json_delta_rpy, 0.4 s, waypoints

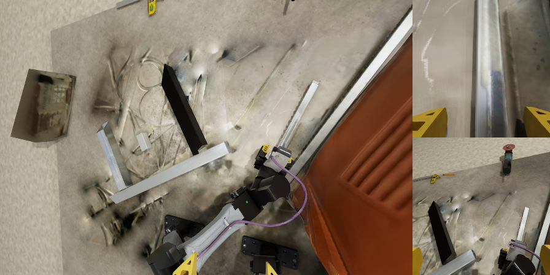R 267 -126 468, 89 12 -44, 4 -98 -18, 93. L 380 -181 22, 68 -25 -68, -37 -93 -3, 56. Camera 457 -170 696, -6 36 -93, 5 -93 -36

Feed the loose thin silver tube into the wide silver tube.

{"right": {"position": {"x": 0.2, "y": 0.0, "z": -0.5}, "rotation": {"roll": -0.2, "pitch": -0.5, "yaw": 0.2}}, "left": {"position": {"x": 2.8, "y": -5.3, "z": -1.8}, "rotation": {"roll": -2.6, "pitch": -2.5, "yaw": 0.6}, "grip": 0.58}}
